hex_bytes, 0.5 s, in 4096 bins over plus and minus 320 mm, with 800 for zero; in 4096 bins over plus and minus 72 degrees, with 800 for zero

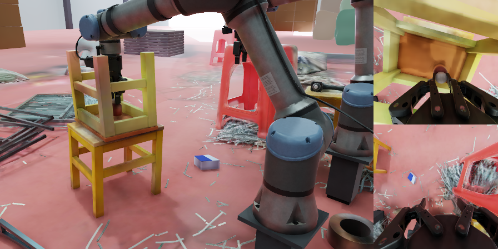R 260 217 1485, 0 100 -1, 51 1 86, 87. L -272 308 1132, 1 100 -2, -78 3 62, 32. Camera 664, 0 34 94, 100 -1 0

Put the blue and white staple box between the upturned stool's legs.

8008008008008008000008067FF8038078007FD6E2
